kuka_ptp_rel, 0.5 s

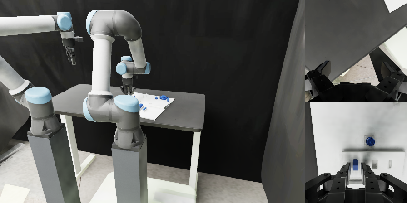R joints -173 -68 114 -136 -90 18, 513 -56 40, -1 0 -100, -19 -98 0, 19. L joints -204 -118 115 -88 -89 18, 330 253 326, 2 1 -100, -67 -74 -3, 85. Camera -807 -576 585, 90 22 -38, 24 -97 -1

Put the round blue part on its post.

R: PTP_REL {A1 -1.05, A2 -1.08, A3 -0.83, A4 1.98, A5 -0.07, A6 -1.03}
R: GRIP(29.1)
